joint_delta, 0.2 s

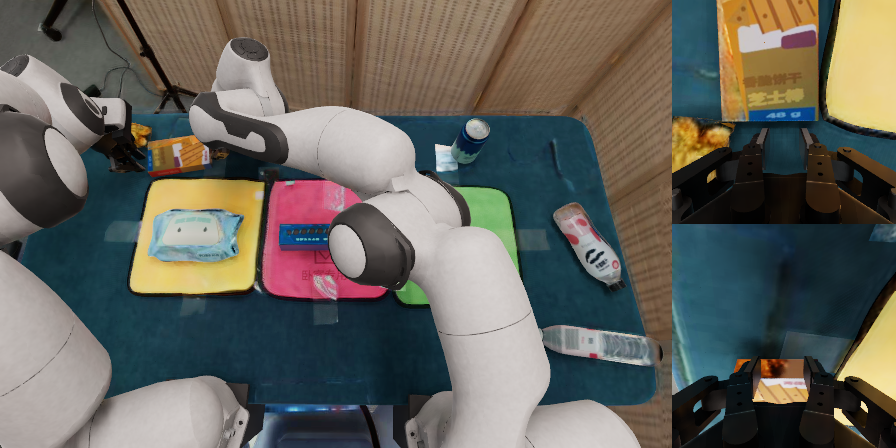R joints 22 71 29 -56 -4 133 65, 602 317 33, -10 43 -90, -98 -22 0, 40. L joints 21 34 6 -111 -21 141 76, 551 502 33, 4 -17 -99, -98 -21 0, 28. Camera 103 -10 880, 34 2 -94, 6 -100 0

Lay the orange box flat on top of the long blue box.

R506514499517499499498500 L497504497497498509497500
